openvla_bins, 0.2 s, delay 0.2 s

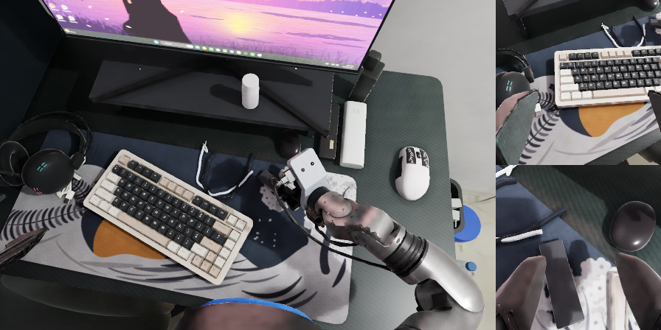R 76 16 655, -47 -42 78, 82 -52 21, 52. L -320 71 451, 48 -41 77, 83 51 -24, 82. Camera 670, 0 -37 -93

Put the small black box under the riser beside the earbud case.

127 130 127 127 124 121 161 128 128 128 128 128 128 255
